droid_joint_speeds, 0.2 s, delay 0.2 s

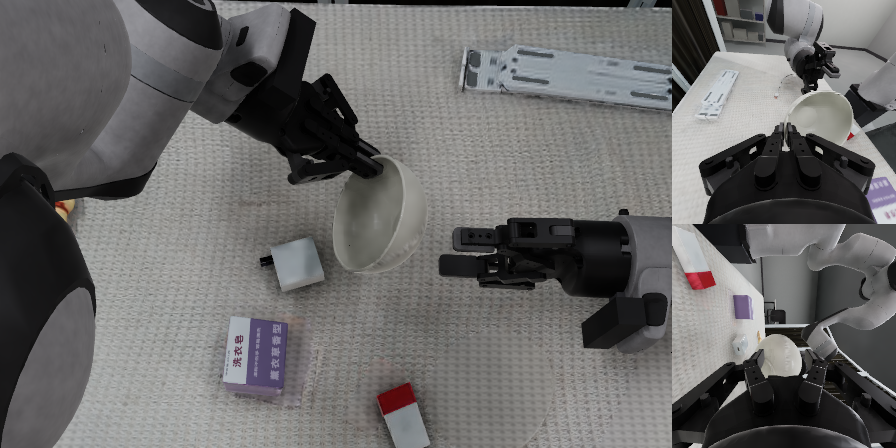R joints -15 31 -7 -138 71 80 54, 377 -139 141, 2 100 6, 0 -6 100, 64. L joints -29 24 15 -122 -72 114 87, 482 -49 133, -21 -78 -59, -98 17 12, 5. Camera 108 -22 859, 38 0 -92, 1 -100 0

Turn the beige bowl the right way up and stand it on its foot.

[-0.01, 0.02, 0.00, 0.02, -0.02, -0.03, 0.00, 0.25, -0.41, 0.33, 0.21, 0.59, 1.09, 0.04, -1.25, 1.00]
